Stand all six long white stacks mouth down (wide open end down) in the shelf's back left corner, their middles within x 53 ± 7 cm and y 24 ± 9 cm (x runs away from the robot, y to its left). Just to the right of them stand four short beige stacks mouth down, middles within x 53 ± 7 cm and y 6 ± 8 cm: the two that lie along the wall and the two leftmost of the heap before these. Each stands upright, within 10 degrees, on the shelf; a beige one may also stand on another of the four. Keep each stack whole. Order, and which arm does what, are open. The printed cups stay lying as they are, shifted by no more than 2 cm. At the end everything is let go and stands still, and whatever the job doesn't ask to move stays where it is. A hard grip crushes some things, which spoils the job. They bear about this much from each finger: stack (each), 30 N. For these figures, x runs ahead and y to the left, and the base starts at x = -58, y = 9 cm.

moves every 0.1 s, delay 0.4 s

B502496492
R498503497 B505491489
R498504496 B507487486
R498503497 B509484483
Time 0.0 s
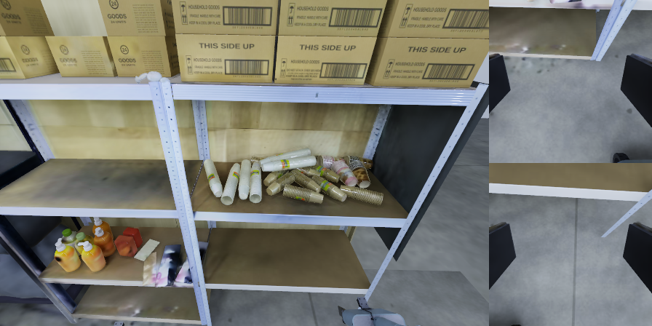C531 R604727354501582557600497502088e611655221 L399730335498580560600501502088e397654201 E500531

R499501498 B510482482
R499501499 B510482481
B510482481
B510482481
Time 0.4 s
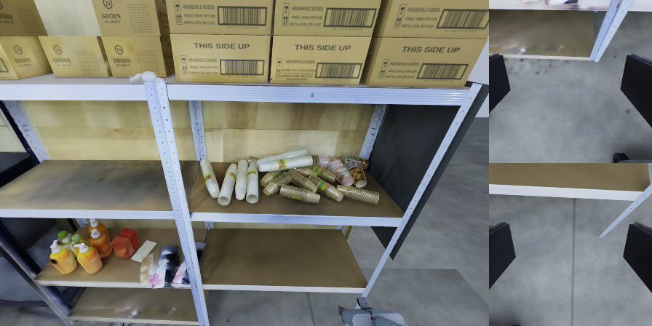C531 R605732355503582557600497500088e609660222 L399735340499580560600501500088e395659206 E500531

B511483482
B511483482
B511483482
B510483481
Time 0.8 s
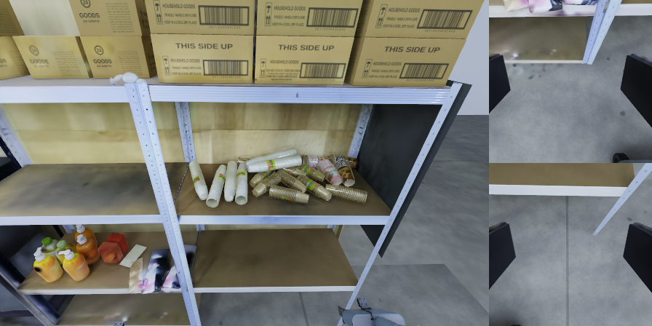C531 R607726352503582557600497499088e610654220 L401728339500580560600501499088e395653205 E500531

B510482481
B510482481
B510482481
B510482482
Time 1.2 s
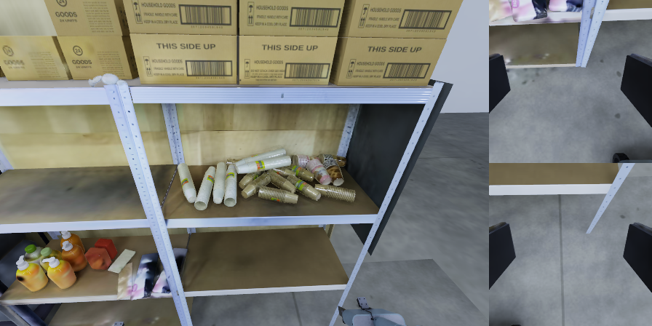C531 R609728348502582557600497500088e613656215 L403731333499580560600501500088e398655199 E500531

B510483482
B510483482
B511483482
B511483481
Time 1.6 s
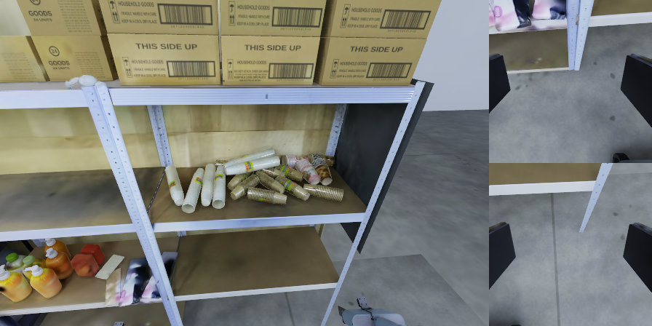C531 R605726354503582557600497499088e608654222 L399729340500580560600501499088e393653206 E500531

B511482481
B510482481
B510482481
B510483482
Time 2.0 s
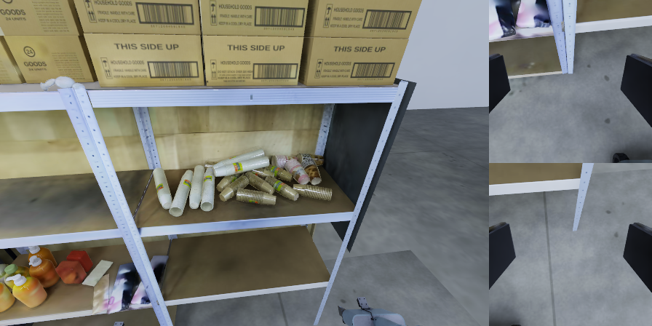C531 R605727351502582557600497500088e610655218 L399730335499580560600501500088e395654201 E500531

B510483482
B511483482
B511483481
B511483481
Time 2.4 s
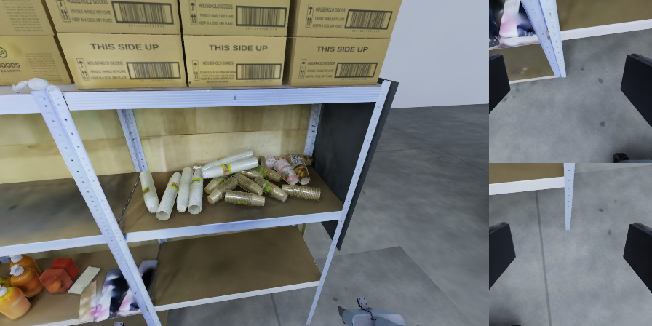C531 R607728353502582557600497500088e611656220 L401731338499580560600501500088e397655204 E500531

B511482481
B510482481
B510482482
B510483482
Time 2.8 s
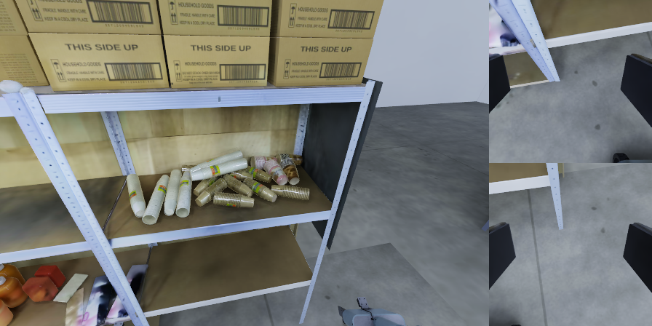C531 R606726355502582557600497500088e610654222 L400728339499580560600501500088e396653205 E500531

B510483482
B511483481
B511483481
B511483481
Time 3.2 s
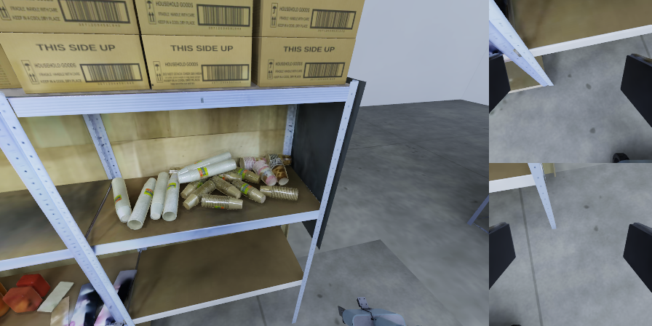C531 R608728353502582557600497500088e613656221 L402730337499580560600501500088e398655203 E500531

B511483481
B510483482
B510483482
B510483482
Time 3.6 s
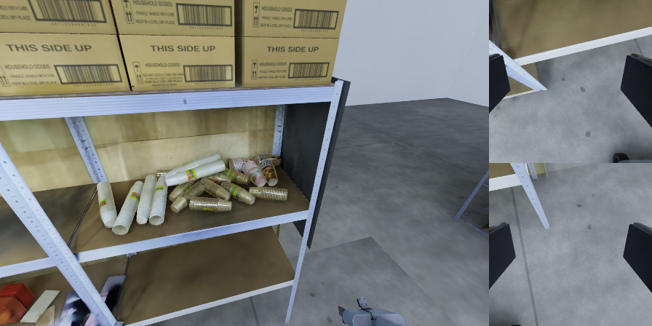C530 R604725353503582557600497500088e608653220 L398727338499580560600501499088e393652204 E500531

B511483481
B511482481
B511482481
B511482481
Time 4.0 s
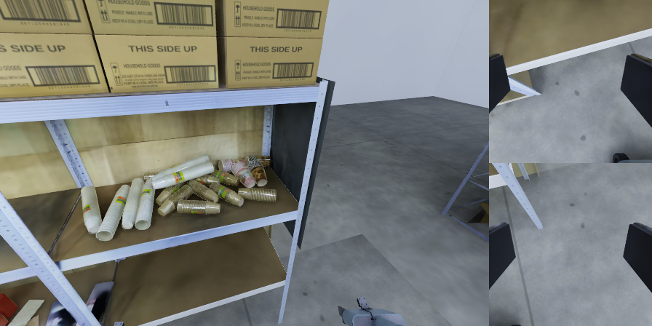C530 R607725355502582557600497500088e611653222 L401728339499580560600501500088e396652205 E500531

B511483482
B510483482
B510483482
B510483481
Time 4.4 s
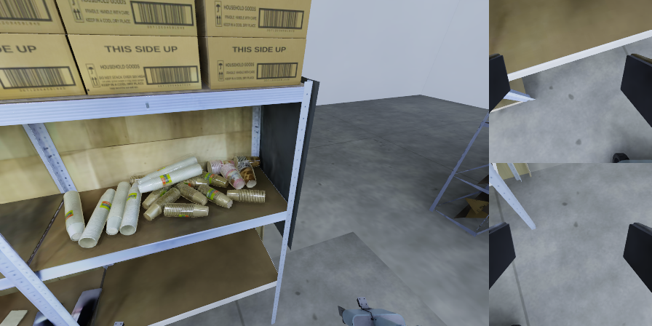C530 R602726350503582557600497499088e604654217 L396729337500580560600501499088e389653203 E500531

B511483481
B511483481
B511483481
B511483482
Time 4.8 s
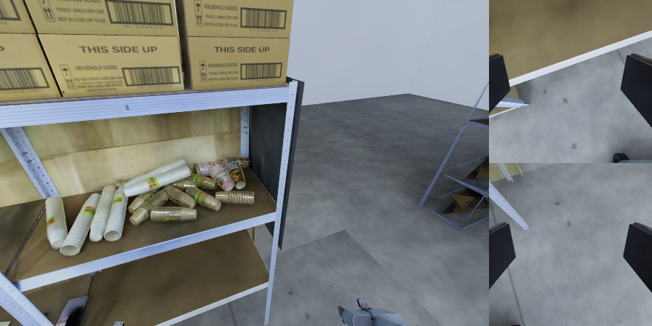C531 R607727354502582557600497500088e611655221 L401729339499580560600501500088e396654205 E500531

B511483482
B511483482
B510483481
B510483481
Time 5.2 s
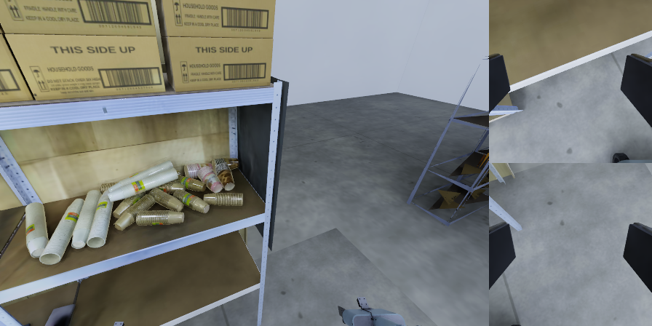C531 R608730356502582557600497501088e614658224 L402733338498580560600501501088e400657204 E500531

B510483481
B511483481
B511483482
B511483482
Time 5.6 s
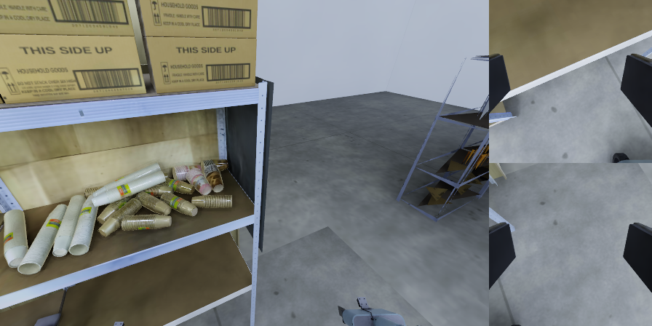C531 R605728351503582557600497499088e607656218 L399731337500580560600501499088e393655203 E500531

B511483482
B511483482
B511483481
B511483481
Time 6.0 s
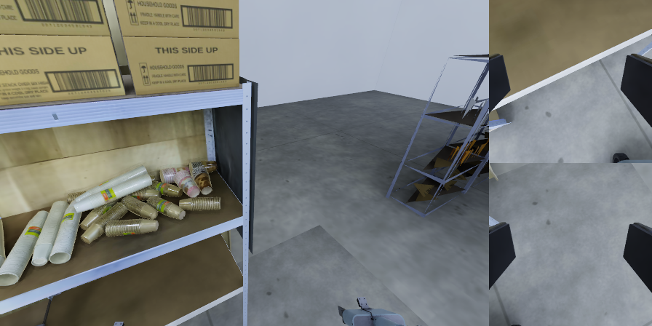C531 R606725350503582557600497499088e610653217 L400728336499580560600501499088e395652202 E500531

B511483481
B510483481
B510483481
B510483482
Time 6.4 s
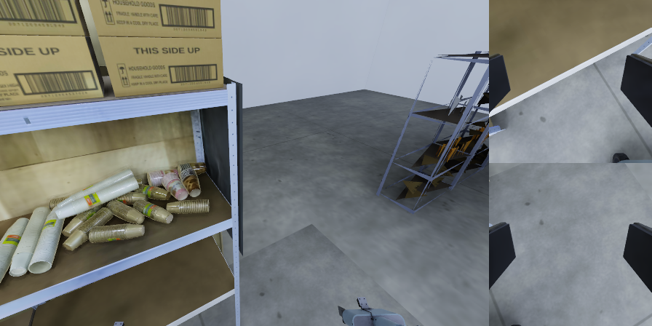C531 R606728352502582557600497500088e610656219 L400730337499580560600501500088e395655203 E500531

B510483482
B510483482
B510483481
B508487486
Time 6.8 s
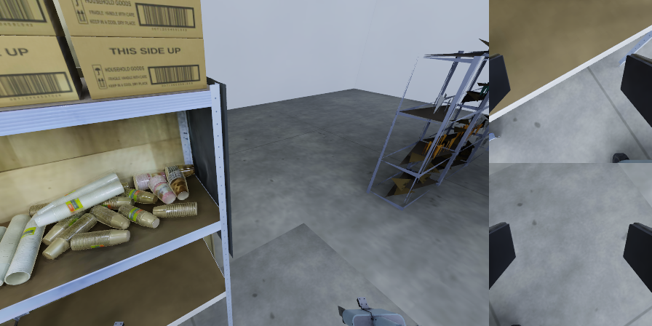C531 R607730353502582557600497501088e613658221 L401732335498580560600501501088e399657201 E500531

B505491491
B502495495
hold
hold
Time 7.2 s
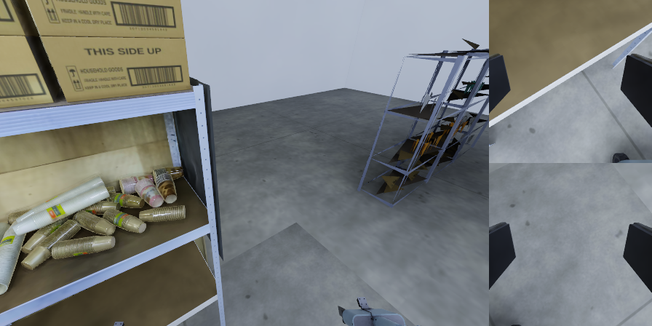C531 R605728355502582557600497500088e608656222 L399731340499580560600501500088e393655205 E500531

hold
hold
E772508
E772508
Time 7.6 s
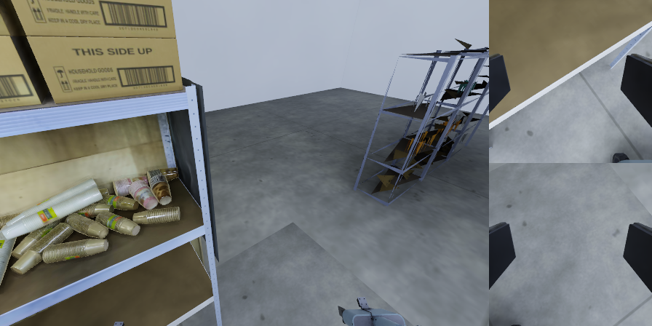C530 R605729355502582557600497500088e610657223 L399731339499580560600501500088e395656205 E506531

E730503
E660500
E589500
E526500
hold
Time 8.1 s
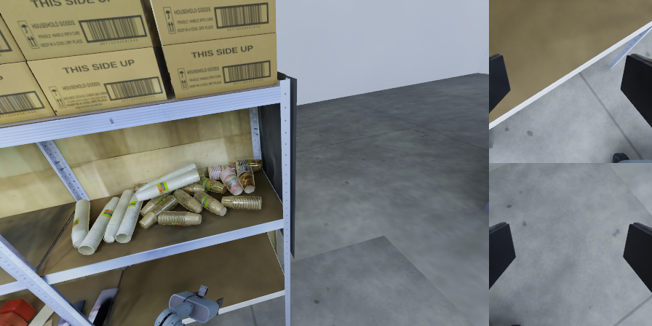C531 R637728309523582553593497464088e593656183 L439730368521580556593501464088e387655245 E530532

hold
L492488501504500497500
L485476502507500493500
L474464501511499490500
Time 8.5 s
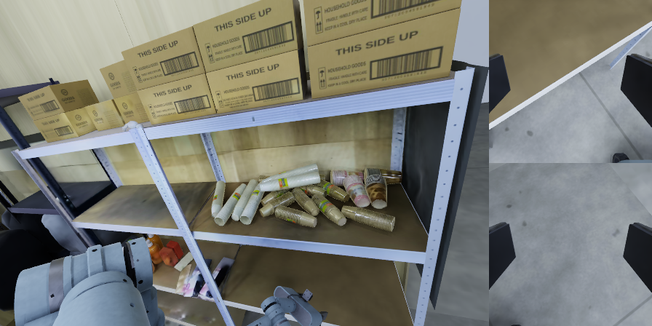C525 R655731226546582534562497421088e553659141 L515734378546580538562501421088e406658298 E554532

L468455502514498488500
L464452500514498488500
L463449501515498488500
L462447501515497488500
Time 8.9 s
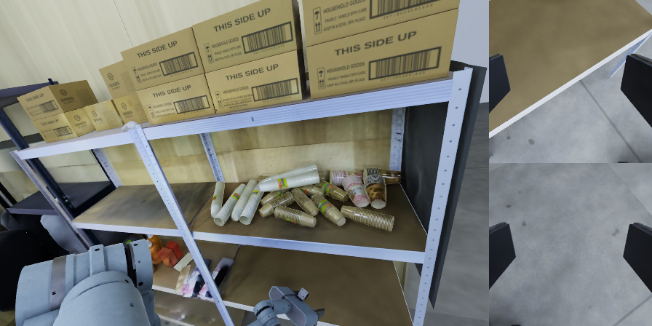C525 R655731226546582534562497421088e553659141 L511724380554571546562504422088e399654290 E554532

L462448501515497489500
L463448503515497489500
L463448504515496489500
L464448506515496490500
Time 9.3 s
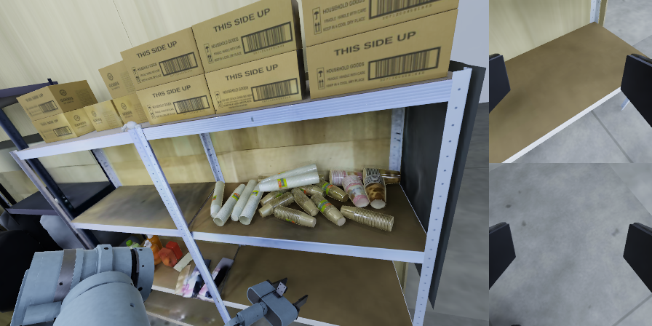C525 R655731226546582534562497421088e553659141 L497701381563546562566509425088e389645270 E554532

L465448508514496490500
L467446513514495489500
L468447517513495490500
L472449527511494490500
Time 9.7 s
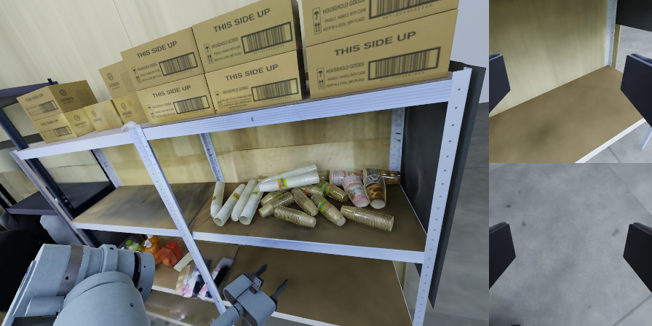C525 R655731226546582534562497421088e553659141 L482677382566519573571516432088e389637253 E554532

L476451535510493490500
L482457544507491491500
L486462551504491491500
L490465556501490491500
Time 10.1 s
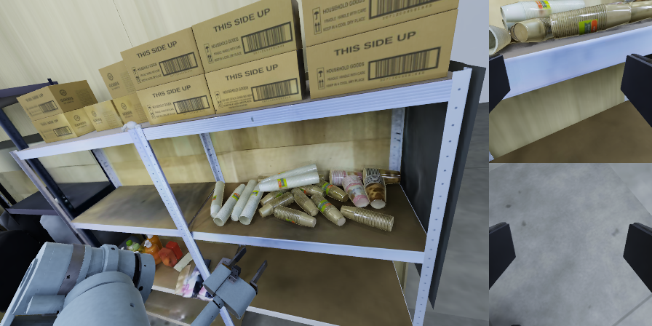C525 R655731226546582534562497421088e553659141 L468655389561495579578518440088e393635249 E554532

L491469558499488492500
L491472559497486494500
L490475561495485495500
L488480561491484497500
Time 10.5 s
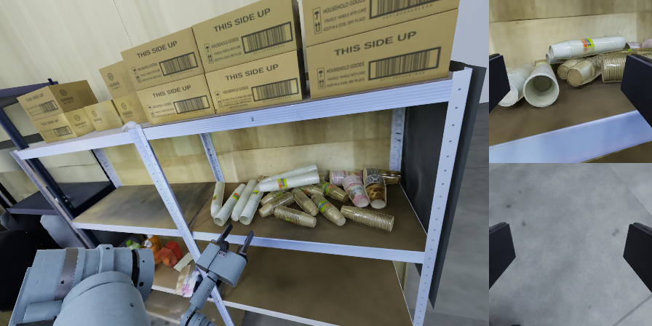C525 R655731226546582534562497421088e553659141 L461639410548483586588511453088e403644258 E554532

L486485562488483499500
L485486559487484500500
L485489556485484501500
L487491544487488502500
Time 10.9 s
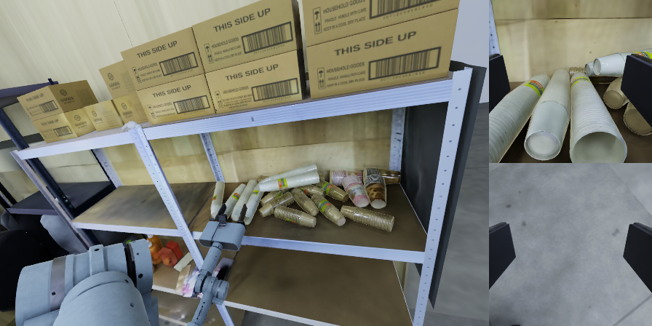C525 R655731226546582534562497421088e553659141 L456632436527491596596500473088e422654276 E554532

L491491533490491501500e515498552
L494495517495495501500e502499528
L499495505
L500500500
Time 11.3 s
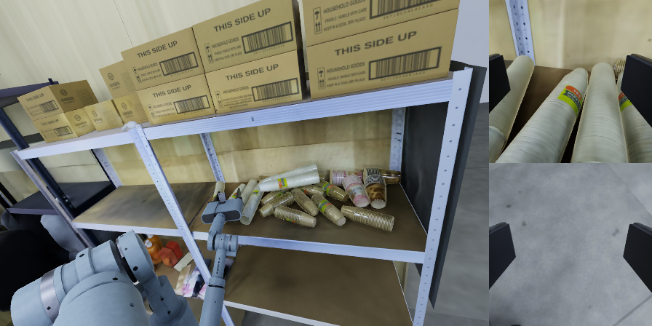C525 R655731226547582533562497421088e553659141 L450628458506512599600498495088e441658298 E554532

hold
hold
L494503504494500500482
L488506507487499501482
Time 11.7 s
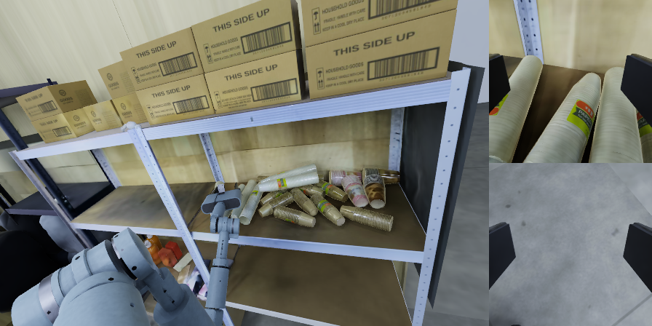C525 R655731226546582534562497421088e553659141 L447628462501517599600499499088e443658309 E554532

L482504511480498502493
L478506513474498502500
L475503514472498503500
L474503513471498503500
L476501512473498503500
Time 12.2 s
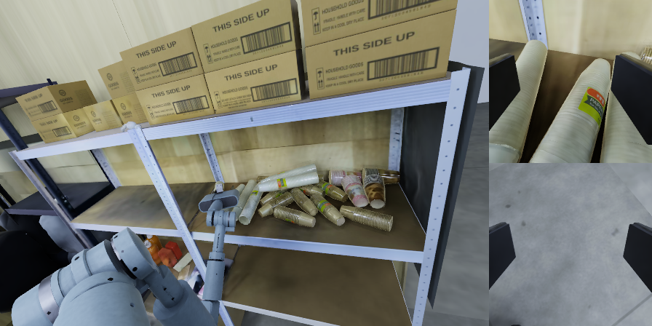C525 R655731226546582534562497421088e553659141 L442633464498537593600501501071e440655322 E554532

L478502510475498503500
L483503507480498502500
L488502505485499502500
L494501503492500501500
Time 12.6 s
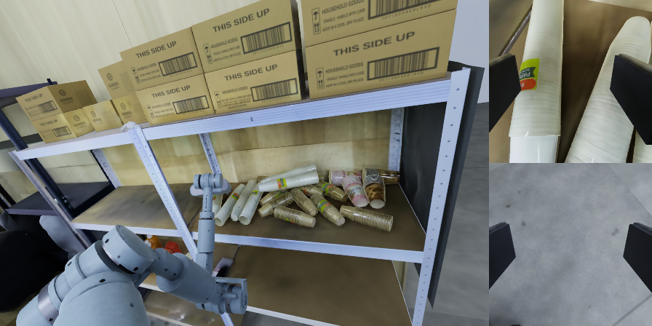C525 R655731226546582534562497421088e553659141 L432637467495573568600505502071e437644352 E554532

L498499502
hold
hold
hold
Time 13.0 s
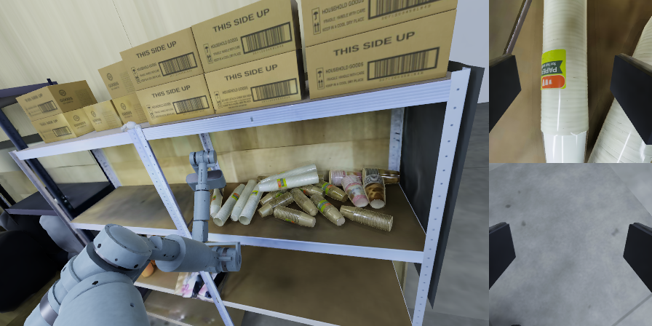C525 R655731226546582534562497421088e553659141 L427638469492587549600508502071e435633368 E554532

hold
L500505503
L499511507
L499517510
L499521512
L498522512
L497522511
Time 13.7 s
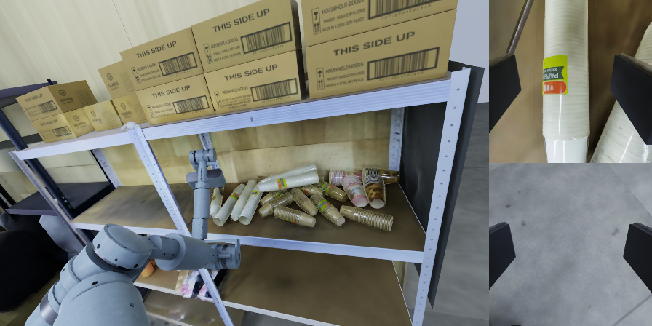C525 R655731226546582534562497421088e553659141 L427640471492586550600508502071e435632368 E554532

L498519509
L499515507
L499507503500500501495
L499502500500500501495
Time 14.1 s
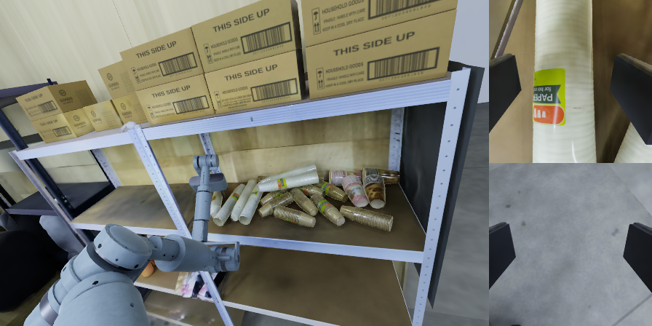C525 R655731226546582534562497421088e553659141 L426648476492586550600508501071e434633367 E554532

L500500500500500500493
L500500500500500500493
L500500500500500500493
L500500500500500500493
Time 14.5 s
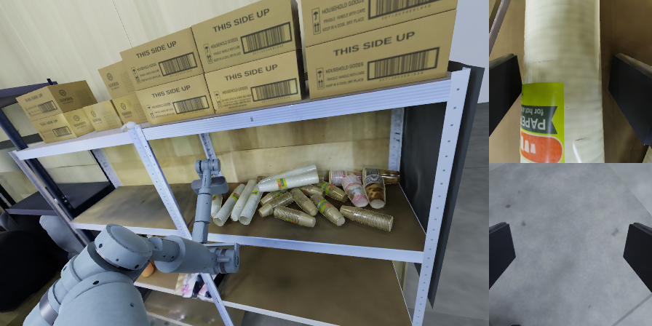C525 R655731226546582534562497421088e553659141 L426652478492587549600509501067e434634367 E554532

L500500500500500500493
L500500500500500500494
hold
hold
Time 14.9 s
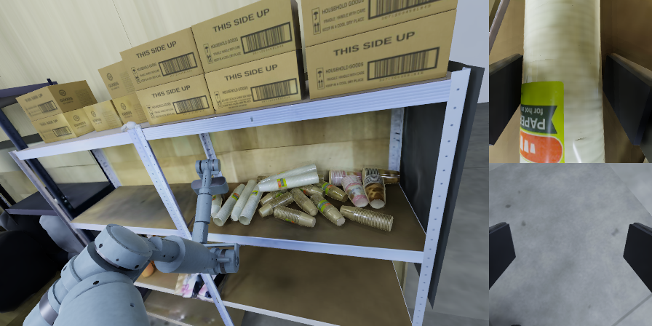C525 R655731226546582534562497421088e553659141 L426652478492587549600509501056e434634367 E554532

hold
hold
L500500500500500500495
L500500500500500500495
